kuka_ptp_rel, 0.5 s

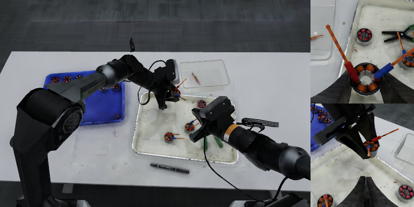R joints 22 78 -16 -24 -35 14, 280 -116 147, 70 54 -47, 61 -79 1, 0. L joints -26 121 -87 -53 47 88, 374 -54 104, 4 -67 -75, -100 -5 -1, 34. Camera -7 -8 718, 49 3 -87, 1 -100 -3

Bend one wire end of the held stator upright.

R: PTP_REL {A1 -0.24, A2 0.95, A3 -1.17, A4 -1.32, A5 -1.03, A6 0.72}
L: PTP_REL {A1 0.85, A2 0.73, A3 -1.33, A4 -0.63, A5 2.44, A6 2.02}
L: GRIP(0.0)
